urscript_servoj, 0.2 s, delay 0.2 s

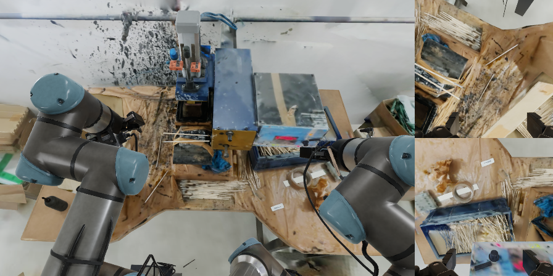R joints 45 -126 110 -94 -69 -41, 376 -287 418, 48 2 -88, 0 100 2, 87. L joints 78 -112 102 -97 -90 -41, 419 281 396, 28 -5 -96, -46 87 -17, 88. Camera 77 16 996, 50 2 -87, 4 -100 0
servoj([0.7832, -2.2025, 1.9185, -1.6423, -1.2128, -0.7092]) # right
rq_move(1) # right
servoj([1.3638, -1.9487, 1.7830, -1.6897, -1.5645, -0.7075]) # left
rq_move(0) # left

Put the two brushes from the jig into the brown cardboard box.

servoj([1.4926, -1.6565, 1.6381, -1.6372, -1.8395, -1.2173]) # left
rq_move(4) # left
